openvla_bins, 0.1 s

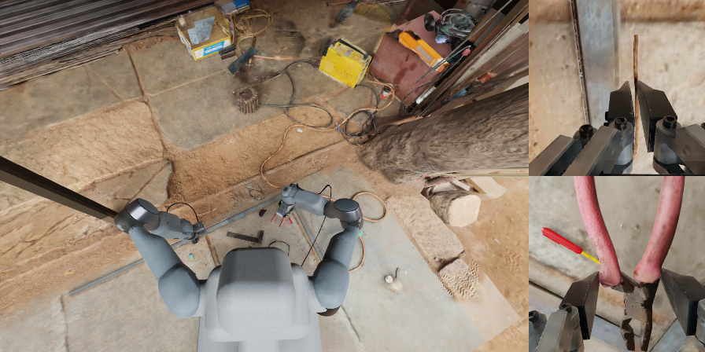R 128 223 1513, -2 41 91, -85 -49 20, 50. L -410 386 1448, -2 41 91, 43 83 -36, 7. Camera 1528, 1 -41 -91

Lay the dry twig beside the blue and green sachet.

123 128 129 128 131 130 22 126 133 127 128 131 129 4
